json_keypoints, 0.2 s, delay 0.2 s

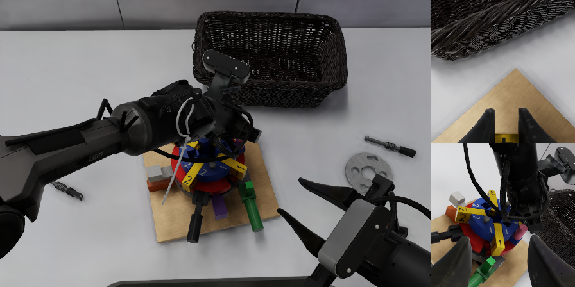R 171 -95 243, 68 65 -34, 73 -57 38, 39. L 377 -23 111, 51 -31 -80, -50 -86 1, 13. Camera -9 9 698, 50 -1 -87, -1 -100 1
{"right": {"points": [89.6, -172.9, 283.6, 149.4, -78.0, 231.9, 192.6, -111.4, 254.2]}, "left": {"points": [315.7, 14.0, 207.2, 368.5, -37.6, 111.2, 385.3, -8.8, 110.7]}}

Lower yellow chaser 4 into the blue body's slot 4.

{"right": {"points": [89.6, -172.9, 283.6, 149.2, -77.8, 231.8, 192.9, -111.6, 254.3]}, "left": {"points": [311.0, 14.4, 208.6, 367.7, -32.0, 113.0, 377.7, -14.7, 112.7]}}
